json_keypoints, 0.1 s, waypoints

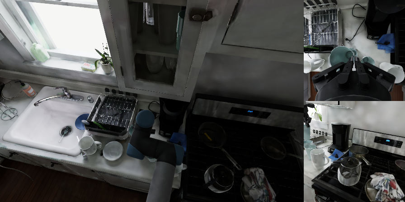R 535 130 295, 24 12 -96, 0 -99 -13, 5. Camera 148 5 1131, 59 12 -80, 20 -98 0
{"arm": {"points": [505.6, 115.4, 410.8, 534.6, 142.6, 296.9, 534.5, 118.0, 293.7]}}

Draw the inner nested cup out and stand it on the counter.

{"arm": {"points": [503.6, 115.4, 411.6, 532.8, 140.2, 297.5, 532.7, 120.3, 294.9]}}
